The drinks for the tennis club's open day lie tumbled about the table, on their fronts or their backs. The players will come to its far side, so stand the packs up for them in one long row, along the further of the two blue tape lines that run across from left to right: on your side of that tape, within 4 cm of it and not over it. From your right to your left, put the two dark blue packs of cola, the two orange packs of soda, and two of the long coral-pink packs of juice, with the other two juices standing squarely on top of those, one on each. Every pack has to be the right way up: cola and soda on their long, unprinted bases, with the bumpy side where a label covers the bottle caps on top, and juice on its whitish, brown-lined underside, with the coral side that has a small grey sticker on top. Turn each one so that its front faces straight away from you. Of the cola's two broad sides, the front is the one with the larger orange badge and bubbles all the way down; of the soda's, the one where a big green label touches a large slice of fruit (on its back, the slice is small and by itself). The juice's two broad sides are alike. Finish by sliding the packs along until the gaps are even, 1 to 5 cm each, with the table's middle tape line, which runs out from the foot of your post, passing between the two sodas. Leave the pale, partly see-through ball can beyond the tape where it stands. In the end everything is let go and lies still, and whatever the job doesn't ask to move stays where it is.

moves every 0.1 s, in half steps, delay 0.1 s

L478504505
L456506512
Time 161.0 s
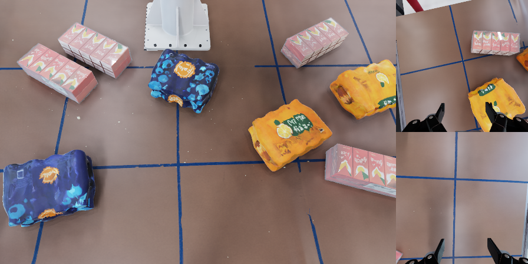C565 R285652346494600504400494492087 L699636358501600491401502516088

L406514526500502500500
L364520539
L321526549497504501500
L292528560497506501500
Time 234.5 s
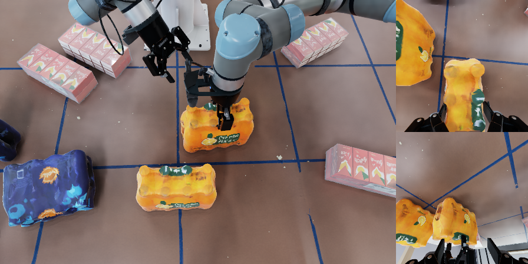C565 R498650367555575463556500583087 L523663339500600500488500599080

L507500472500514500490
L506500483498506499490
L505500489
L503498493
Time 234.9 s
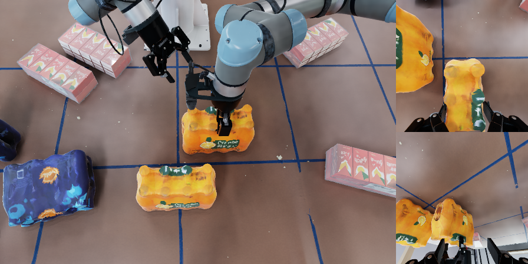C565 R498650367555575463556500583087 L523663336499600501496499600080

L505498494
L504498495
L504498495
L504498495
L504498497
L504498497
L504498497
L504498497
L504498497
L504498497
L504498497
L503498493500506500490
L503496490500512500490
L503496490500512500490
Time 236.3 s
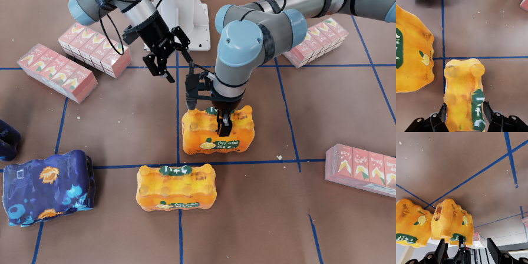C565 R498650367555575463556500583087 L524663335500600500497500600080

L502498492500510500490
L501496494500506500514
L500496496500502500508
L500496496500500500508
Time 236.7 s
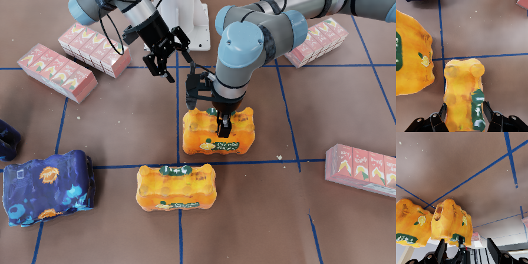C565 R498650367555575463556500583087 L524663335500600500501500600080

L499494497500500500508
L501464498
L501436498
L514412494498494499500
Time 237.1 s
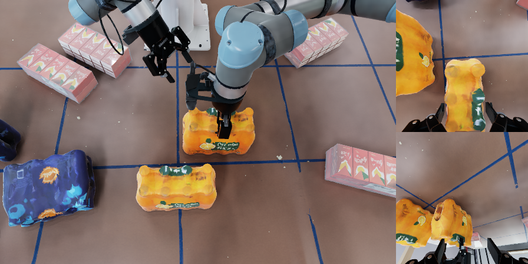C565 R498650367555575463556500583087 L524661334500600500501500600088

L528398489497488496500
L574420471496476494500
L617446456495466493500
L663478438494452490500
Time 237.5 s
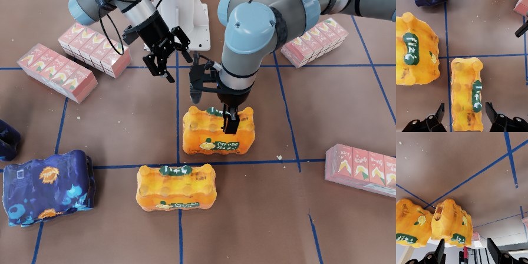C565 R498650367555575463556500583087 L526652333501600500498500600088

L697504426493442488500
L719520419492430485500
L730528413490424484500
R518506509501496498500 L737532412491418482500
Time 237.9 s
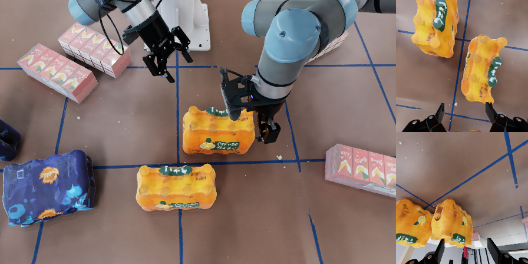C565 R498650367555575463556500583087 L549650324506600497475504597088

R536512517503494499500 L741534409489414481500
R578526540509484500462 L743534410490410480500
R615540560515474501462 L743536410488408479500
R652554580521460501460 L743536410488410479500
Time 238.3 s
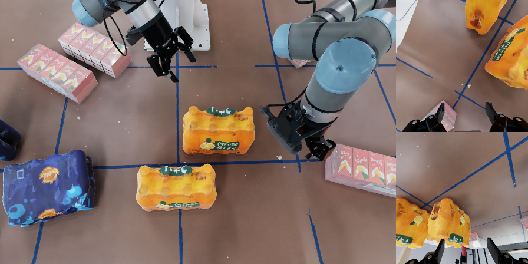C565 R501650368556575464555499584087 L574653314514599497447510584088

R677562594528450502490 L743536410487412481500
R692568603532442502460 L742536412489416481500
R700570610534436503460 L742536412491420482500
R697566608532440502460 L736534416492428485500
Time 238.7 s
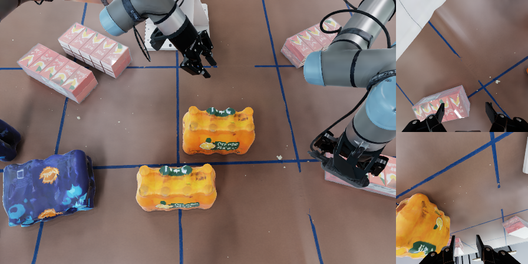C565 R522658379560578484537490592047 L606658301524597499419520555088

R689562602530444501460 L727532416492436485500
R658550583524458501464 L689526429494452490500
R629540569518468500478 L657522442495464491500
R587528551511480501491 L605514462496478494500
